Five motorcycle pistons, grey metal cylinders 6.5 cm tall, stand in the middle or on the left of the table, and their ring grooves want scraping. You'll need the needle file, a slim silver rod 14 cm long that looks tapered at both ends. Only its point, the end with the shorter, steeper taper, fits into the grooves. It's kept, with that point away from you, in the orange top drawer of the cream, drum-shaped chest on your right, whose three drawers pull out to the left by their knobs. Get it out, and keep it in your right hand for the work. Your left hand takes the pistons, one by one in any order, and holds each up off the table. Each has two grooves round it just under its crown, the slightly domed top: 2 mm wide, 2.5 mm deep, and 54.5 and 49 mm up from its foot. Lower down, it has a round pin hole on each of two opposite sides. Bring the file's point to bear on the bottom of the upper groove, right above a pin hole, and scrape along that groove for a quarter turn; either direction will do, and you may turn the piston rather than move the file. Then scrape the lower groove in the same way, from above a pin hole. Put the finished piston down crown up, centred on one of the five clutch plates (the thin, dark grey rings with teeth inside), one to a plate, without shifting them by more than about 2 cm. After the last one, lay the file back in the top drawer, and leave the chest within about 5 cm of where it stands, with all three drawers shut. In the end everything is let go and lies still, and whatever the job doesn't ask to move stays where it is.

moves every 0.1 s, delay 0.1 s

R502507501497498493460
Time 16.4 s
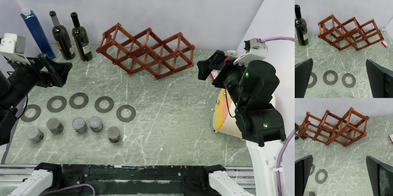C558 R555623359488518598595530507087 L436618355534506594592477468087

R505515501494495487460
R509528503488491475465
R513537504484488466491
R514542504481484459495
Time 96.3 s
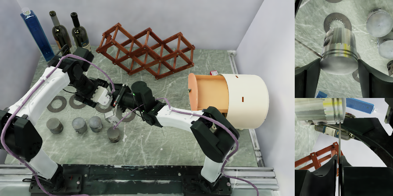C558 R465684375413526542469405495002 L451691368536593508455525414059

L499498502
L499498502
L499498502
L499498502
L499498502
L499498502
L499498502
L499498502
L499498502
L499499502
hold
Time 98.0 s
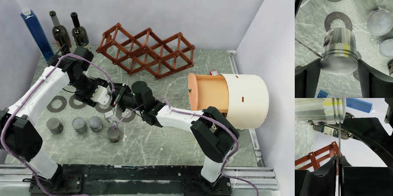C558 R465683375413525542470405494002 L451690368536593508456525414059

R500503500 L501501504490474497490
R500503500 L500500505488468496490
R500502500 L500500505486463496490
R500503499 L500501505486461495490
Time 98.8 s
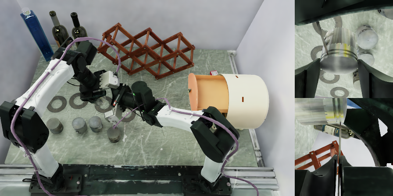C558 R466683376413526543469405495002 L452690369535593507511503401059

L497501507485455494490
L497499507485455494490
L497499506484455494490
L498499505484455494490
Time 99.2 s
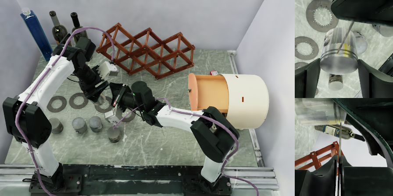C558 R466683375413526542469405495002 L451690370535594508549490413059

L499502504483455494490
L500504503483454493490
L500504503484459493490
L501503503486463494490
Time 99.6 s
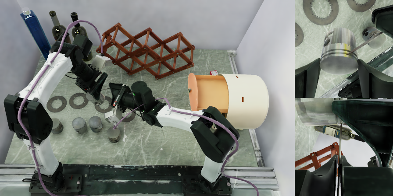C558 R465684375413526542469405495002 L450690371534594509578477442059

L501502503489472494490
R501499501 L502500503492478495490
R501498502 L502500503495486496490
R501498501 L502500503497491496490
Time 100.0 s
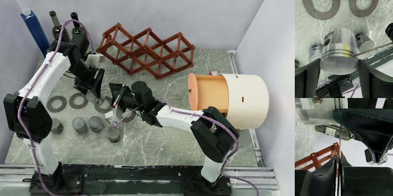C558 R465684375413526541469405495002 L449691371533594509589472465059

R500499501 L501500503498494496490
L501501503498495496490
L501501503498496496490
L501501503499497497490
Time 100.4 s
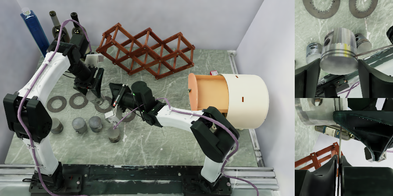C558 R465684375413526541469405495002 L449690371533594509591470470059

L502501502
L503501501
L503500500
L503500500
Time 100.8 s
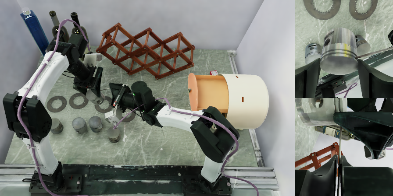C558 R465684375413526542469405495002 L449691372534593509591469473059

L502500499
L502500499
L502500499
L502500499
L502500499
L501500498
L501500498
L497502497
L493503496
L489505495
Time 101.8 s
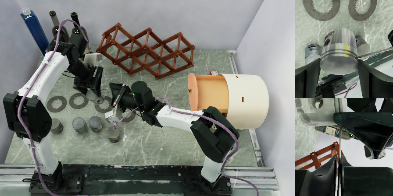C558 R466684375413526542469405495002 L449691372535593509591468473059

L485507494
L484506493502507502490
R500497501 L485503491505512504490
R499495501 L490499489512528506490
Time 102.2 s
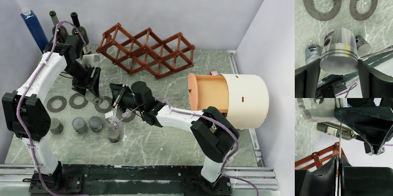C558 R466685375413528542468405496002 L447693372538592508590466472059

R499495501 L494498487517541507490
R499495501 L496495485523555508490
R499495501 L499494485527563509490
R499495501 L499495485529569510490
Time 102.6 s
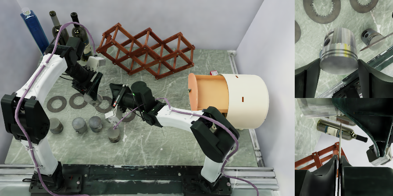C558 R466685375413528542468405496002 L447693371539592508575474439059

R499496501 L497496487530571511490
R499496501 L495497489530568511490
R499496501 L494498491529565511490
R500497500 L493498494524552510490
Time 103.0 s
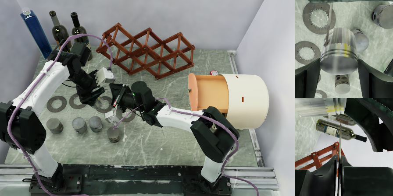C558 R466684375413527542469405496002 L449692366540592507523497403059

L493498497519541509490
L495499502513526507490
L496499503509516507490
L497499502506509506490
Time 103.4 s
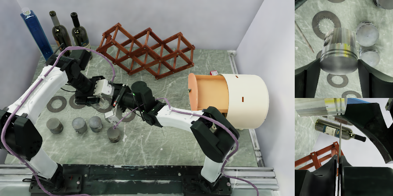C558 R466684375413526542469405495002 L450691365540591507487513402059

L497499501505505506490
L495499501504503506490
L494499502504502506490
L493499502504502506490
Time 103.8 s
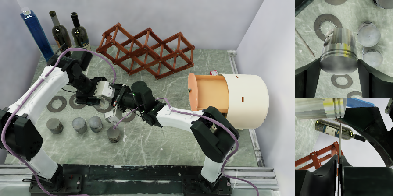C558 R466684375413526542469405495002 L451691365540591506482514403059

L493499502504502506490
L493499502504502506490
L493499502503501505490
L493499502503501504490
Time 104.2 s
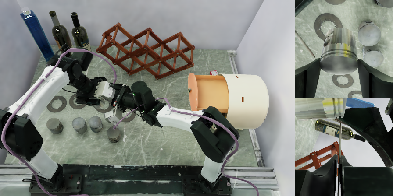C558 R466684375413526542469405495002 L451691365539592507481515403059

L494499501502500503490
L496499500
L498498499
L499498499
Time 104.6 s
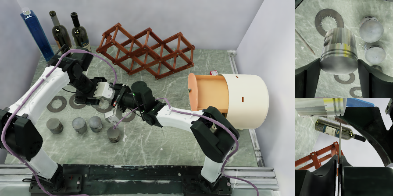C558 R466684375413526542469405495002 L449691366536593508480516403059

hold
hold
hold
hold
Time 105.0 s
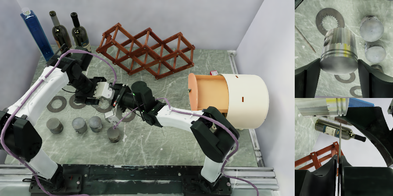C558 R466684375413526542469405495002 L449690366536593509480517404059

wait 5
L501501501502508500490
L502500504505515501490
L503500505508522502490
L504499506509526502490
L504499506509525502490
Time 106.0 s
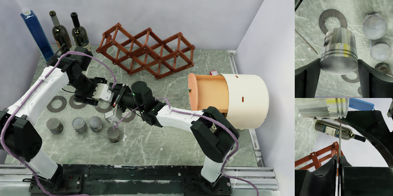C558 R465684375413526542469405495002 L449690367536593509468521408059

L504499505508523502490
L505501504506518502490
L504502503504514501490
L505503503504511500490
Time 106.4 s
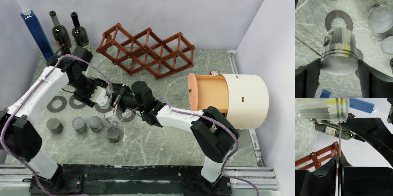C558 R466684375413526542469405495002 L450690368535593509451526417059

L505504503504510500490
L506503503503510500490
L505500503504509500490
L504499502502505499490
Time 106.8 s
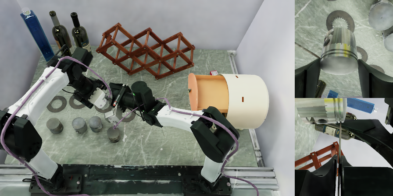C558 R466684375413526542469405495002 L450691369535593508444528422059

L504499501500500499490
L503500501
L503500501
L503499501
L503500501
L503500501
L503499501
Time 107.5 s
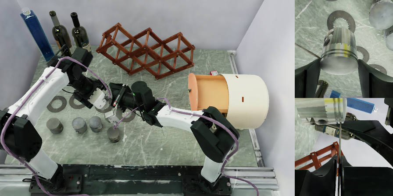C558 R466684375413526542469405495002 L450691369535593508443528423059

L503499501
L503499501
L503499501
L502499501
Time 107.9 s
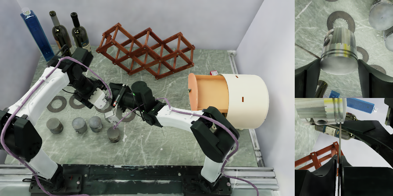C558 R466684375413526542469405495002 L450691369535593508443528423059

L502499502
L501500502
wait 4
L501498501500498499490
L501497501499496499490
L501498502496489498490
R499502500 L501498502493483498490
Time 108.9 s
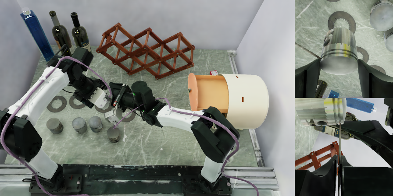C558 R466683375413526542470405495002 L450690369535593509445528421059

R499504500 L501502503489474497490
R499505500 L502504502486467496490
R499505499 L502505502484461496490
R499505499 L501504501483458495490
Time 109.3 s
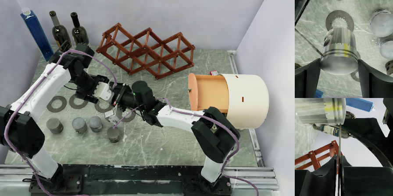C558 R466682376413525543470405495002 L451690370536593509466522409059

R499505499 L500502500482457495490
R498504499 L499500499482456495490
R498504499 L498500500482455495490
R498504499 L498500501482455495490
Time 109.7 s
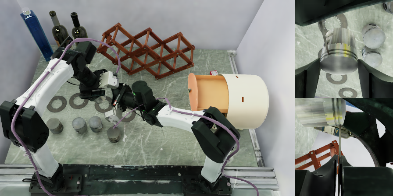C558 R466683376413525543470405495002 L452690371536593508504508400059

R498503499 L498502503482454495490
R498503499 L498505503482453495490
R499504499 L498505501481452495490
R499503500 L497504500481452495490
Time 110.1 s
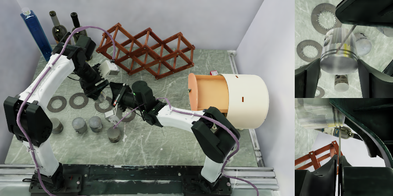C558 R466683375413525542470405495002 L452690372536593509544492411059

R499502500 L496502501481452495490
L496500500480452494490
L496500499482456495490
L496501498483461495490
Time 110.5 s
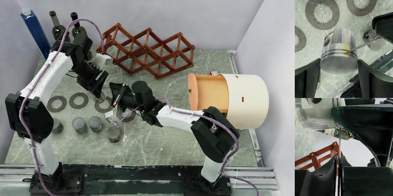C558 R466683375413526542470405495002 L451690374536593510577477440059

L497502496486470497490
L498503497489477498490
R501502501 L497503497492485499490
L497503497494491499490
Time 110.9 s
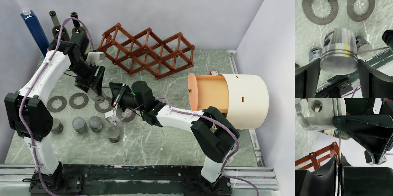C558 R465683375413525542470405495002 L451690374536593510589470465059

L497503498496494500490
L497503498496496500490
L496503498497496500490
L496503498497497500490
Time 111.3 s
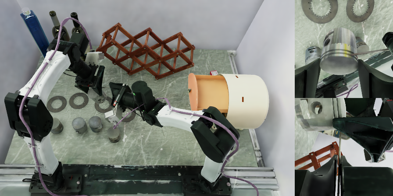C558 R465683375413525542470405495002 L451690373536593510590469470059

L497502498
L498502498
L499502497
L499502497
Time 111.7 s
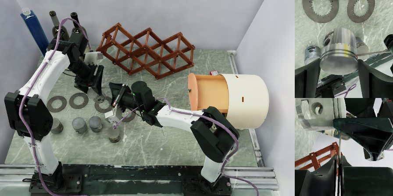C558 R465683375413526542470405495002 L450690374536593510591468473059

L499502497
L499502497
L499502497
L499502497
L499502497
L499501498
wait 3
L496501498
L492503497
L488505496
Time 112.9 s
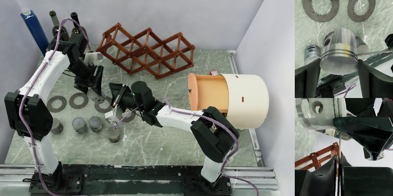C558 R465684375413526541469405495002 L450691373536593509591468474059

R500498500 L486505495
R499495501 L491500493504508500490
R499494501 L497495492508514500490
R500494500500497502499 L503490493516529501490
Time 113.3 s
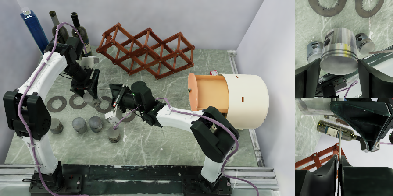C558 R465685375413528541468405497002 L445695371535594504591468475059

R500494498500494502499 L506487494522542502490
R500494497499491502499 L508486494527556503490
R500493496499489501499 L510488494530565504490
R500493496499489501499 L508490495532570505490
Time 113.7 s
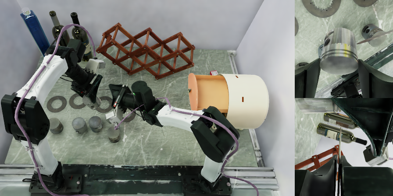C558 R465685374412528537469405497002 L446694368535593505576474440059

R499492495499489501499 L505491496533572506490
R497489495501491501499 L504490499533569505490
R497488496501494501499 L504490502532567505490
R498487498502496502499 L504490505527553504490
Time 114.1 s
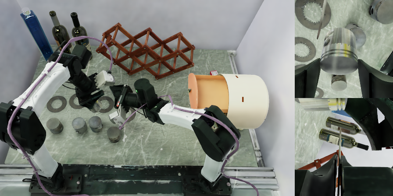C558 R466686373409529530468405497002 L448694363536593503524494403059

R498488499502497502499 L504491507523542504490
R498487500503497502499 L505491509517527503490
R499487500503498502499 L506491511513517502490
R500490501 L507490511510509502490
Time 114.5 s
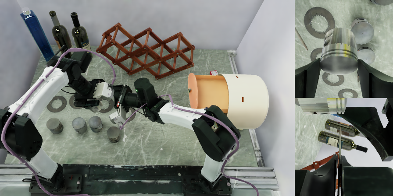C558 R465685373408529528469405496002 L448693363537593503486509401059

R501494500 L507490511509506501490
R501495500 L506490511508504501490
R501495500 L504490511508503501490
R501495500 L504490511508502501490
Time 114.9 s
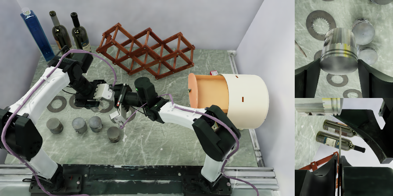C558 R465684373408528528469405495002 L449693363537593503482510402059

R501495500 L504490511508502501490
R500496500 L504490511508502501490
R500498500 L503490511507502501490
L501492509506501501490
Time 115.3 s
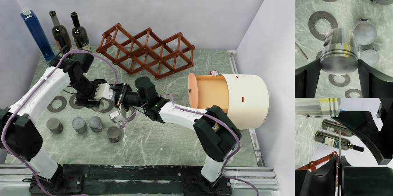C558 R465683373408527528470405494002 L450692364537593505481512403059

L499495505504501501490
L499499502
L499499499
hold
